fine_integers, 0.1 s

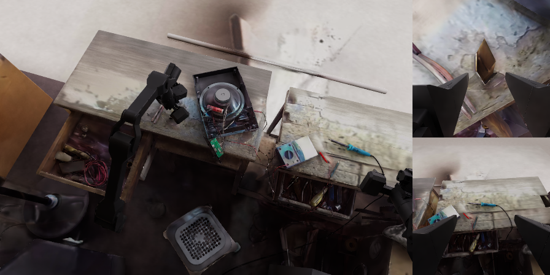R 354 -403 300, 79 0 -62, -1 -100 -1, 86. L 491 352 48, 9 -8 -99, -55 -84 2, 55. Camera -11 41 1062, 39 12 -91, 31 -95 0
35391,-40339,30003,-28188,289,-13746,8600,49147,35159,4820,29582,-8821,1649,5512

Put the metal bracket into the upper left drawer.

35385,-40323,30011,-28186,262,-13746,8600,49358,35044,3337,29630,-8804,1709,5620
